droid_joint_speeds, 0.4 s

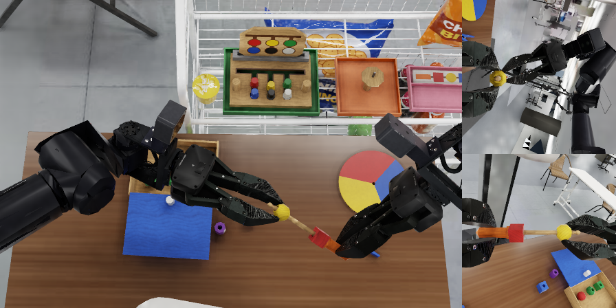R joints -66 -75 74 -119 -58 57 67, 266 -190 211, -39 66 -64, 76 -17 -63, 16. L joints -54 39 -80 -89 67 4 -64, 320 -83 242, -42 -91 -1, -86 39 34, 23. Camera 148 -12 1070, 31 0 -95, -2 -100 0

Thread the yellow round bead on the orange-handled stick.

[0.00, 0.00, 0.00, 0.00, 0.00, 0.00, 0.00, 1.00, 0.03, -0.04, -0.01, -0.01, -0.02, -0.01, 0.06, 0.61]
